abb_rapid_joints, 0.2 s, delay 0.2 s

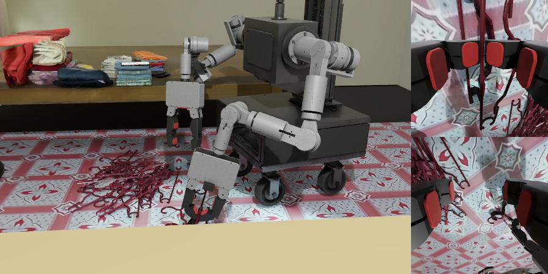R joints 158 -101 28 77 56 -103 36, 419 -61 263, 9 18 -98, -63 77 8, 106. L joints -104 -76 135 -103 -17 88 -109, 469 290 86, 22 -14 -97, 83 -49 26, 2. Camera 946 1678 964, -32 -88 -34, -94 34 0
T_ROB_R: MoveAbsJ [157.9,-100.8,27.8,77.4,56.5,-102.5,36.0], vmax, fine, tool0;
T_ROB_R: g_MoveTo 106.0;
T_ROB_L: MoveAbsJ [-104.3,-75.5,134.6,-102.5,-17.2,87.8,-108.9], vmax, fine, tool0;
T_ROB_L: g_MoveTo 2.1;

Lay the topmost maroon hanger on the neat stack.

T_ROB_L: MoveAbsJ [-102.0,-70.0,131.1,-105.6,-19.4,86.8,-109.0], vmax, fine, tool0;
T_ROB_L: g_MoveTo 0.0;
